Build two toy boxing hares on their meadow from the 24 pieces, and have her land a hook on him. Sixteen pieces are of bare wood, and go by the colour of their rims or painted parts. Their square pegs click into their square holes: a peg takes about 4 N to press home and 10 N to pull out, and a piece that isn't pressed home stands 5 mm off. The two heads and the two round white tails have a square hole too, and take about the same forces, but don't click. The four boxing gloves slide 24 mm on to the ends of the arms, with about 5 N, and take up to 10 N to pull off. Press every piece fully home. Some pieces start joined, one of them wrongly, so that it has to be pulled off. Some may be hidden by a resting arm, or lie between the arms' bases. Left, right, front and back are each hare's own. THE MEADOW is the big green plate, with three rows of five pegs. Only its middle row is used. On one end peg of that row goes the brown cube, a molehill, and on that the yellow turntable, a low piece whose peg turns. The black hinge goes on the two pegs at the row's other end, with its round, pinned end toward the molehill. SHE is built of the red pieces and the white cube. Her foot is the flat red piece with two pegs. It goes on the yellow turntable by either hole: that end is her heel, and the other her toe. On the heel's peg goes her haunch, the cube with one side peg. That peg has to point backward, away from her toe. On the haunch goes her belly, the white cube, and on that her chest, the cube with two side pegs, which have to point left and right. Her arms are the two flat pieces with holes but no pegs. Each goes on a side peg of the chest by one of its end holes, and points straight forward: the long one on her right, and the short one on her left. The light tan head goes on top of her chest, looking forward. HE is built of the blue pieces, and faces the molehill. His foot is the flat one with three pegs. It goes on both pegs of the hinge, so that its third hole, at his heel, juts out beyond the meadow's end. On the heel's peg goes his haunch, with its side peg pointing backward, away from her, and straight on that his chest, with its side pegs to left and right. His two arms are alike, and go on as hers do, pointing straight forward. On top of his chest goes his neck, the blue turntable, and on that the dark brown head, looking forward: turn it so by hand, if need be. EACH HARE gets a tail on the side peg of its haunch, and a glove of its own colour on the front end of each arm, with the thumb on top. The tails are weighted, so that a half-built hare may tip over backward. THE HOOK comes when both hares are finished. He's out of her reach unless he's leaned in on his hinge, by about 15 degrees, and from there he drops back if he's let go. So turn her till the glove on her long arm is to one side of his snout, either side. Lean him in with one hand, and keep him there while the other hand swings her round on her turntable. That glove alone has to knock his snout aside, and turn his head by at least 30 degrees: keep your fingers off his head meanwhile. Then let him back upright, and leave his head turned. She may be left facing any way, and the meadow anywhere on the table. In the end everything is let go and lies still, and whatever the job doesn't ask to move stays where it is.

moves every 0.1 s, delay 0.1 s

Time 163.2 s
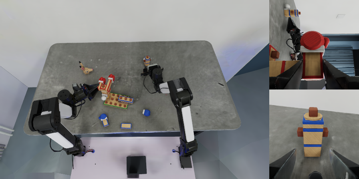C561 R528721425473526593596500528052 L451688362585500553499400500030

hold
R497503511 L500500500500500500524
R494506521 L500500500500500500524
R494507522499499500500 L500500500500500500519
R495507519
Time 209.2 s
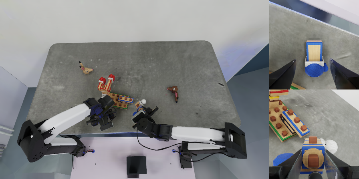C561 R509696328469550581576462553031 L458715314500600504407501462053

R502497502 L500500496
R501498501 L500500497
hold
hold
hold
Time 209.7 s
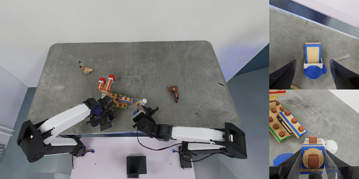C561 R510696328470549582577461551031 L458715313500600502407501462053

hold
L500511500
L500523500
L501525502
L503521504
L503515504
L502511504
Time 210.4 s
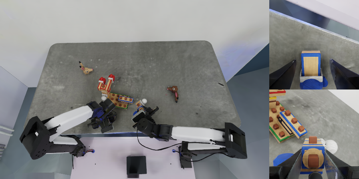C561 R510696328470549582577461551031 L457724312499600501407500462053

L502506503501500500491
L501503502501501500491
L501501502501501500460
L500500502501500500460
L500500502501500500470
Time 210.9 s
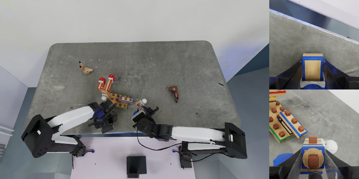C561 R510696328470549582577461551031 L458726313499600502408500462031

L500500502501500500470
L500499502501500500470
hold
L500489501
L500478501
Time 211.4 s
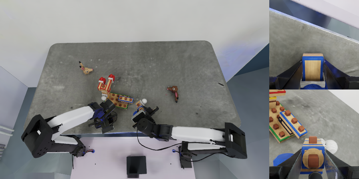C561 R510696328470549582577461551031 L458725313499600502408500462031

L502465502498498500490
L503458501496496500490
L509460502491489499490
L512466503487484499490
L515473505486481499490
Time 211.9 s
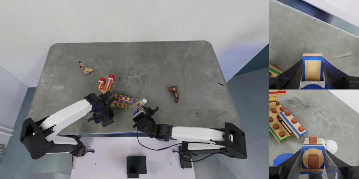C561 R510696328470549582577461551031 L461709316501600498411500455031

L515476505486481498490
L515479505485480498490
L516481505485480498490
L517485505485480499490
L517487506486480499490
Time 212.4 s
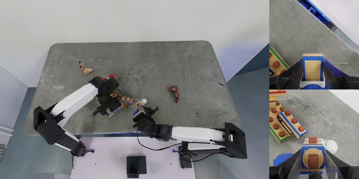C561 R510696328470549582577461551031 L469698321508597479428491431031

L517489506486480498490
L517489507485480498490
L518490507485480498490
L518491507485480498490
L519491507485480498490
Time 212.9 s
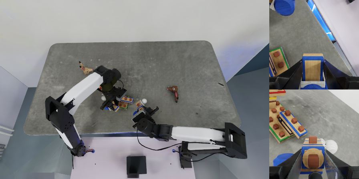C561 R510696328470549582577461551031 L477694326519591464451477416031

L519491508485480498490
L519491508486480498490
L519491508486480498490
L519491509485480498490
L519491510485480498490
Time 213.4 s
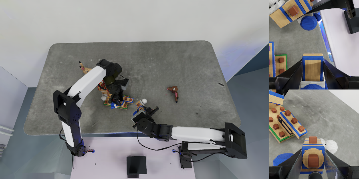C561 R510696328470549582577461551031 L486690332534583455477461411031

L519491510485480498490
L520490510485480497490
L521490510485480497490
L522490511486480497490
L522495508487483497490
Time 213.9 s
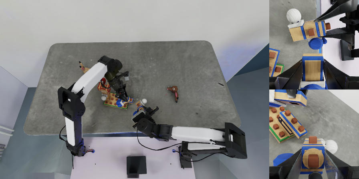C561 R510696328470549582577461551031 L494687337551572452502443418031

L522499505489486498490
L519505499493492498490
L515508495496497499490
L511507495
L509504496
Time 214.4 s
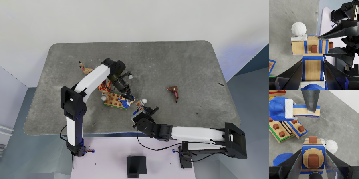C561 R510696328470549582577461551031 L502689337558566452514435426031

L508503496
L508502496
L506500498
L506500498
L507502497
